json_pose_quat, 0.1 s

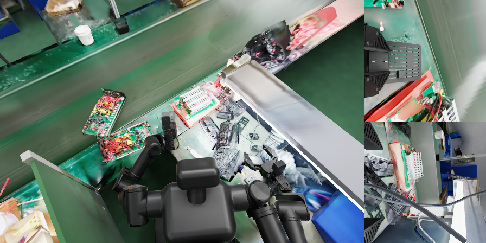R 265 -334 235, 93 27 -26, 27 -96 -4, 108. L 535 102 78, 74 5 -67, 7 -100 0, 35. Camera -132 48 1278, 49 -2 -87, -9 -100 -2
{"right": {"position": [0.265, -0.334, 0.235], "rotation": [0.098, -0.789, -0.096, -0.599], "gripper": 0.108}, "left": {"position": [0.535, 0.102, 0.078], "rotation": [0.014, -0.914, -0.033, -0.404], "gripper": 0.035}}

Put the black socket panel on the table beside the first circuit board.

{"left": {"position": [0.558, 0.127, 0.069], "rotation": [0.030, -0.918, -0.068, -0.389], "gripper": 0.000}}
